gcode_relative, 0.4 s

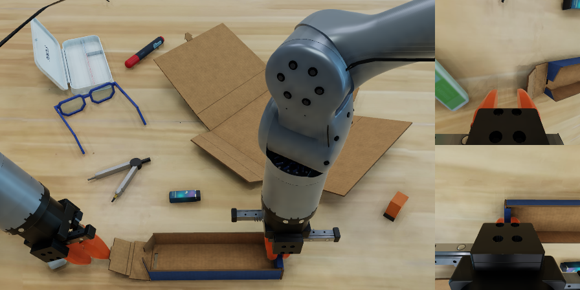R 209 -49 21, 0 0 -100, -5 100 0, 9. L 195 205 23, 3 -41 -91, 4 -91 41, 25. Camera -62 19 521, 69 4 -72, 4 -100 -1

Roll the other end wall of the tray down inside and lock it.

T1 G91 G1 X0.0 Y0.0 Z0.0 A0.0 B0.0 C0.0 S0.0
T2 G91 G1 X1.5 Y-18.2 Z7.5 A-15.2 B-0.8 C0.3 S25.9
